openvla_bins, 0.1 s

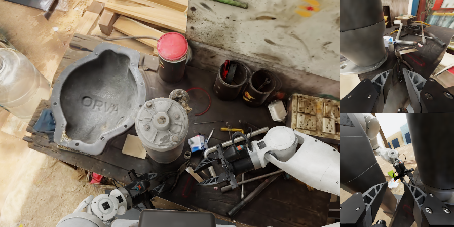R 90 191 841, -90 40 15, -22 -74 64, 40. L -36 236 995, 69 -19 70, 50 82 -28, 25. Camera 1060, 0 -32 -95

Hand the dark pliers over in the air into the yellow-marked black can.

128 128 128 128 128 128 127 131 128 131 128 129 130 83
